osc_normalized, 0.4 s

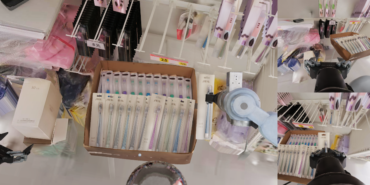R 476 -194 800, 48 14 -86, 7 -99 -12, 10. L 291 461 767, 74 -30 -60, -36 -93 2, 103. Camera -87 27 1950, 44 3 -90, 6 -100 0

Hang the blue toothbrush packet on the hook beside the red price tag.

[0.081, -0.202, -0.164, -0.188, -0.358, 0.122, 1.00, 0.000, 0.000, 0.000, 0.000, 0.000, 0.000, -1.00]
